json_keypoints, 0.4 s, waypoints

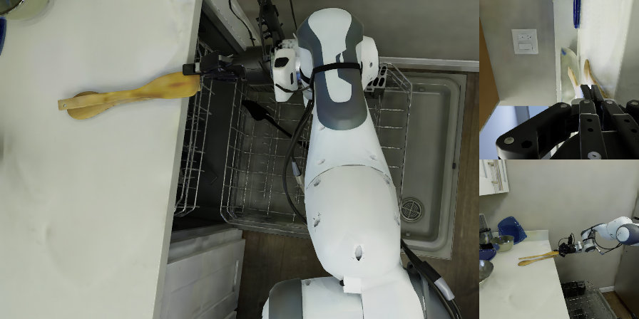R 700 323 33, -3 100 5, -2 5 -100, 5. Camera 455 0 856, 8 25 -96, 3 -97 -25
{"arm": {"points": [703.9, 202.7, 27.4, 700.6, 322.0, 45.7, 700.2, 323.1, 20.5]}}

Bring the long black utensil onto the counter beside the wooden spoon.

{"arm": {"points": [705.5, 205.6, 9.4, 702.0, 324.9, 25.4, 701.9, 325.9, 5.4]}}
